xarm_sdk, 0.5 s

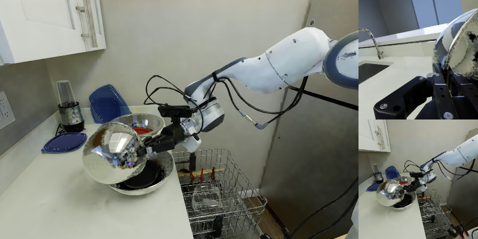R 516 -335 207, 83 56 0, 54 -80 -25, 10. Camera 533 105 505, -26 -87 -41, -96 28 2
arm.set_servo_cartesian([516.5, -335.1, 206.7, -89.4, -75.5, -56.6])
arm.set_gripper_position(95)

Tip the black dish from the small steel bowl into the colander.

arm.set_servo_cartesian([555.2, -241.0, 210.9, -184.7, -50.4, 34.0])
arm.set_gripper_position(3)
